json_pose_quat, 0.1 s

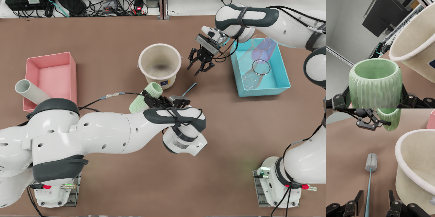R 486 -143 149, -50 56 -66, 72 69 4, 44. L 340 69 204, 78 60 -17, 28 -58 -76, 73. Camera -62 -14 1057, 35 2 -94, 0 -100 -2
{"right": {"position": [0.486, -0.143, 0.149], "rotation": [0.373, -0.351, -0.840, -0.178], "gripper": 0.044}, "left": {"position": [0.340, 0.069, 0.204], "rotation": [0.449, -0.759, 0.089, -0.463], "gripper": 0.073}}

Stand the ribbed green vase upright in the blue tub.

{"right": {"position": [0.476, -0.140, 0.184], "rotation": [0.361, -0.356, -0.843, -0.177]}, "left": {"position": [0.356, 0.042, 0.212], "rotation": [0.435, -0.776, 0.106, -0.445], "gripper": 0.033}}
